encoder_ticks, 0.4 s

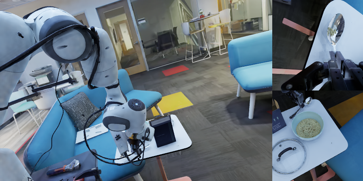R joints -4 51 29 -131 33 172 -27, 371 279 33, -22 40 -89, -12 89 43, 5. Camera 362 -460 601, 15 93 -32, 93 -24 -28
2008,2628,2383,558,2425,4002,1746,5

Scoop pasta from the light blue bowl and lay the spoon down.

2009,2656,2389,588,2412,3984,1731,0
